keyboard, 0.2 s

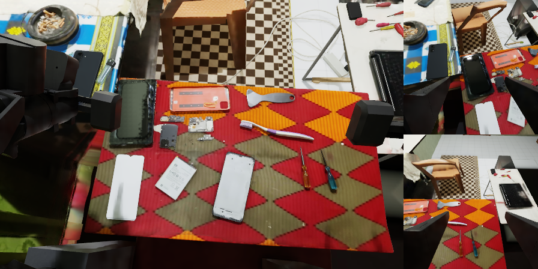R 310 401 191, 7 67 74, 100 -2 -8, 86. L -214 468 250, 18 77 61, 97 -3 -24, 86. Camera 677, 0 94 34, 100 0 0

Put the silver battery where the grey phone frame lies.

L> d65 f61 s32 k8 e8 j3
